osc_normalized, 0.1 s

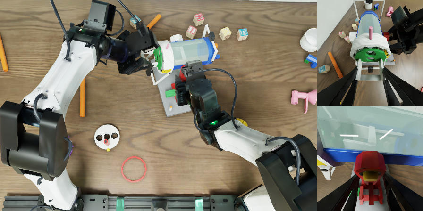R 387 -75 102, 84 22 -49, 26 -97 0, 49. L 411 42 173, 18 -72 -67, -97 -24 0, 50. Camera 40 33 856, 32 -3 -95, 0 -100 4

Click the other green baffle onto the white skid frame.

[-0.002, 0.000, 0.002, 0.000, 0.000, 0.000, 0.05, 0.000, 0.000, 0.000, 0.000, 0.000, 0.000, 0.84]
